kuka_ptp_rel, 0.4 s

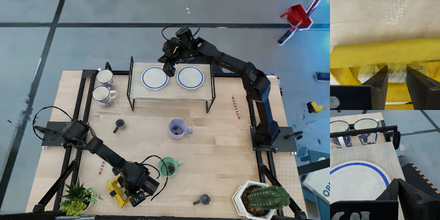R joints -39 125 112 -25 -22 -17, 325 51 212, 16 80 -58, 98 -19 1, 0. L joints -31 122 84 -61 23 -66, -243 196 23, -26 34 -90, -80 -59 1, 18. Camera -289 16 1026, 40 1 -92, 2 -100 0

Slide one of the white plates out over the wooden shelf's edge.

R: PTP_REL {A1 -0.94, A2 2.66, A3 -4.61, A4 7.21, A5 -0.05, A6 -0.11}
L: PTP_REL {A1 3.85, A2 -4.79, A3 7.51, A4 -8.45, A5 -4.53, A6 12.16}
L: GRIP(4.2)
